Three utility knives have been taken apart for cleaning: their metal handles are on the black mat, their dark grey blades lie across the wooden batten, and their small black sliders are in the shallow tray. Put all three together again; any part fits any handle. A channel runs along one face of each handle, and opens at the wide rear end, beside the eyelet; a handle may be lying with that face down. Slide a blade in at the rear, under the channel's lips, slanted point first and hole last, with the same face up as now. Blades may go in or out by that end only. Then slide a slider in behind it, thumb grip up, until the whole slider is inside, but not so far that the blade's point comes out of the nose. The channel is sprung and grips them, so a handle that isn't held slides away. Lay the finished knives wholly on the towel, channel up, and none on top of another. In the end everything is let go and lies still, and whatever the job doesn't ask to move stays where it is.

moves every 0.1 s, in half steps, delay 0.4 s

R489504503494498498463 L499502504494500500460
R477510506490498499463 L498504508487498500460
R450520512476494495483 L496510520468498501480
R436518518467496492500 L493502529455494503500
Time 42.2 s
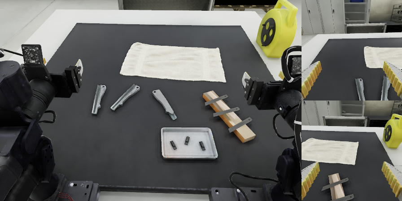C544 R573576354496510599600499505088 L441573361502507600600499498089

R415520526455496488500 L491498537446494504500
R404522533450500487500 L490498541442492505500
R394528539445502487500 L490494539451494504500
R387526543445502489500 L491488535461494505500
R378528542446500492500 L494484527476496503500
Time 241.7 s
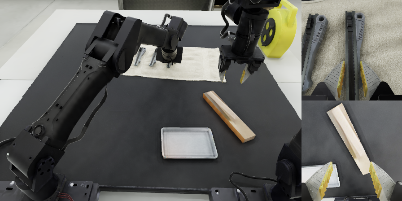C544 R561593371500600500600500492051 L519623445504575565599505488021

hold
L499502498498502501528
L499502498498502501528
L501502498498502499522
L505502497
L505502497
L503502497
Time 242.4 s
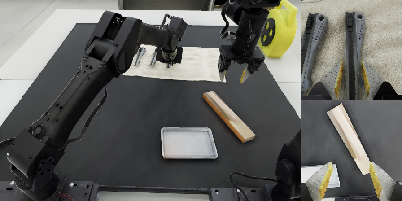C544 R561593371500600500600500492051 L518623445503575566599506488037

L503498497
L503496497
L502472499
L502450499
L502408501
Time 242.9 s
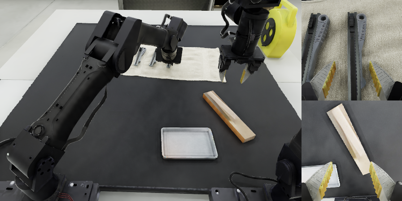C544 R561593371500600500600500492051 L518623445503575566599506489048

L505368506
L499336498512500493500
L494306492520498489500
L472318456519498491500
L456356426517498493500
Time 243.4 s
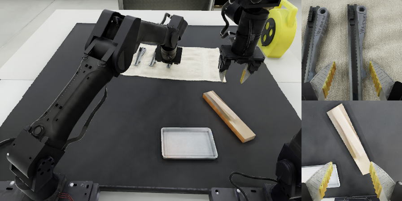C544 R561593371500600500600500492051 L517623441502580559599508487048

L444406403512498495500
L440438394509498499500
L437450391509500497500
L436448395512500495500
L429446397514504494500
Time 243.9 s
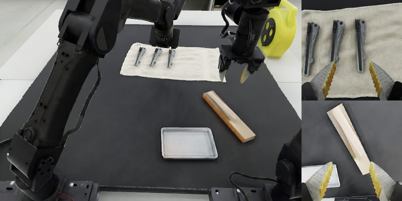C544 R561593371500600500600500492051 L511600432504578562599506486048

L427446398516506495500
L418454398516508495500
L415458401518510495500
L417464410518510495500
L418466419516510496500
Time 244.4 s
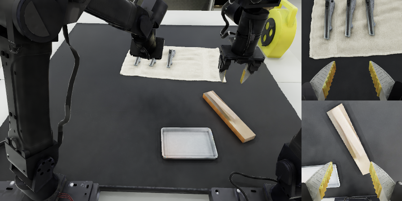C544 R561593371500600500600500492051 L498597409505578562599505486048

L432470435514510496500
L445472448514508496500
L464478466511506499500
L475482480508506500500
L485484495506502500500
